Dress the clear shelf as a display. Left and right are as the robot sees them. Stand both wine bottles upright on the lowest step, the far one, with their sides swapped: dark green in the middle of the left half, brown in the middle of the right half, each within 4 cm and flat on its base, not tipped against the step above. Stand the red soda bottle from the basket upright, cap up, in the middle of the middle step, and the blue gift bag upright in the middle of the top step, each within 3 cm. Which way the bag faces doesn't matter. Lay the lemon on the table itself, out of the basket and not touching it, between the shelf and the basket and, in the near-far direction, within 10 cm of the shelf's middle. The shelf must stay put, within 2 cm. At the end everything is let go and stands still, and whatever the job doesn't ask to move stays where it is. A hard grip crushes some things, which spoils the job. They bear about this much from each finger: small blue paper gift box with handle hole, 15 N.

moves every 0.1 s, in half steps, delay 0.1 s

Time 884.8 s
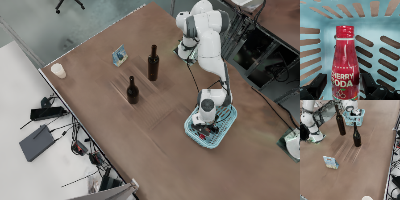C567 R599812327526596486424529559065e570676430

R499500507
R501502506
R500502504
hold
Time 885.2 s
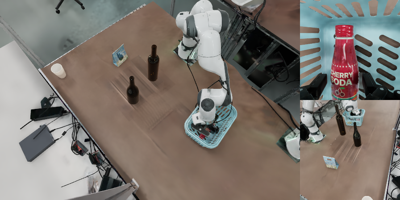C567 R599812328526596487424529559065e570675430

hold
hold
hold
R499500498500502500460
R499500498500502500460
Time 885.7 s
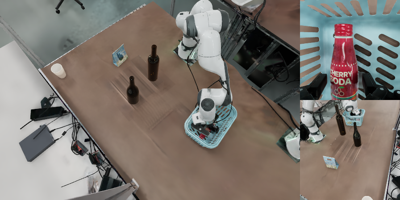C567 R599812328526596487424528559065e570675431

R499500498500500500460
R500500500500500500460
R499500498500500500460
R499500498500500500460
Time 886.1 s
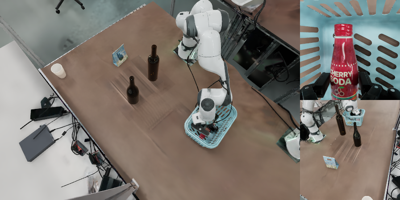C567 R599812328526596487425528559054e570675431

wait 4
R498488501
R496474502
R495438502
R492402506
R492362508
R491334510
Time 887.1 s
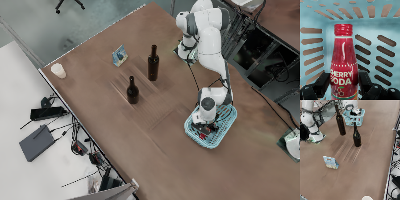C567 R598806328526596487425528559054e570672434

R491320515
R492318517
R478326519494498501490
R464334518491494500490
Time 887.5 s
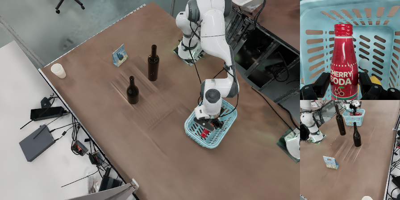C567 R596781329525596487424528559054e571662445

R436354519483488496490
R415370524476480495490
R391378530468474492490
R376380537464472492490
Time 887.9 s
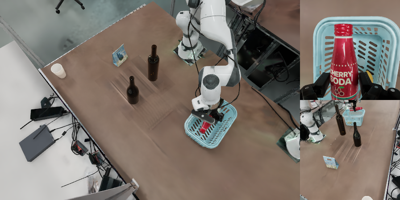C567 R586759331526595481421533552054e571655458

R372376543459470492490
R372372547457468491490
R378370551455466491490
R383368553453466492490
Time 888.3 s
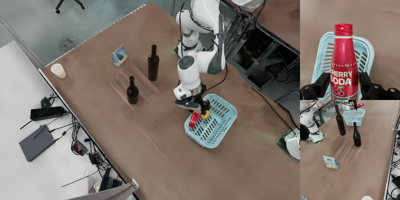C567 R565742337534589468416544533054e570650471

R386368554450464491490
R389368555450464491490
R390370557448464490490
R390370557446464491490
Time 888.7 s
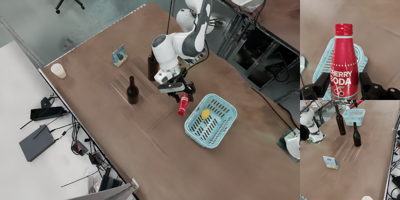C567 R546725347544579457415552508054e570648482

R390366559443462490490
R390364559441460491490
R387368562439458490490
R384376564437458490490
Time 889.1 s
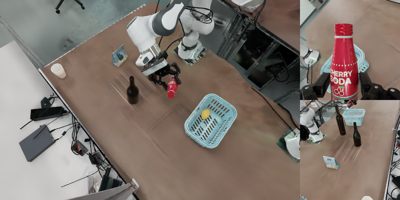C567 R529709361557564448419554478054e568648487

R376400565435456491490
R367426565433456492490
R360470565433454492490
R357504567433452492490
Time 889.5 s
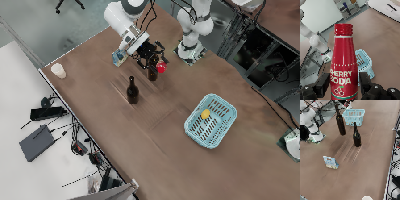C567 R515693378571544445430547446054e559650485

R363554566436454493490
R370588563440456493490
R389622555447460495490
R404640551452464495490
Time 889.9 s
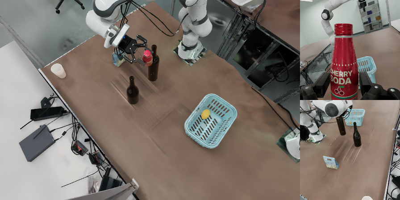C567 R498700394584524452446530421054e540658474

R423652544456468495490
R438660542462470497490
R450668541467474499490
R457672543470474500490
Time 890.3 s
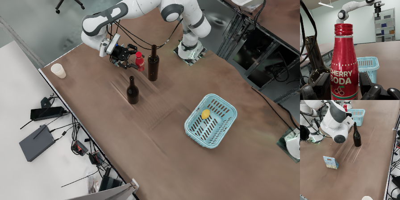C567 R488720402590512458457516411054e523672467

R466672541472476501490
R469672540474478500490
R476658530478482501490
R479644522483484501490
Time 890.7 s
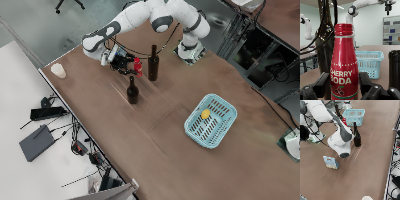C567 R484746409593507465464506407054e510688464

R485608511487488501490
R487578501491490504490
R489544496492492506490
R491520495493492505490
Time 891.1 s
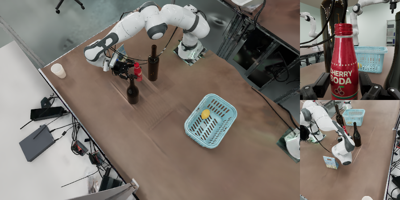C567 R483765413595503468468502405054e504701463

R491510495493494505490
R492508497493494505490
R495508498495496504490
R497510497495496502490
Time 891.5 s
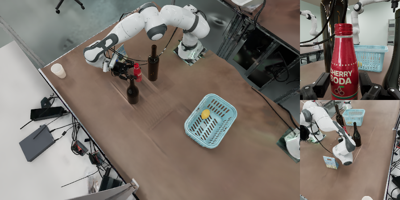C567 R482766412595505469469501405054e503703463

R497510497495496502490
R497510499
R497510499
R498506501
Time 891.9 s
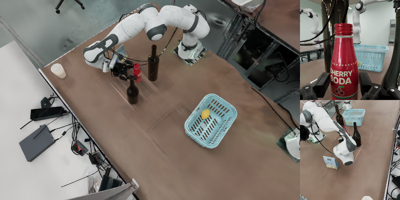C567 R482767412595506471471499404054e503704463

hold
R501496502
R503492501
R503492501
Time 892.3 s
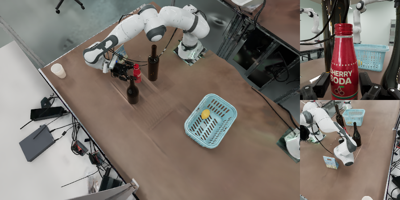C567 R482768412596506471471498404054e502706463

R503494501
R502496499
R502496499
R502496499
R502496499
R502504499
R502512499
R502518499
R502524499
R501526497
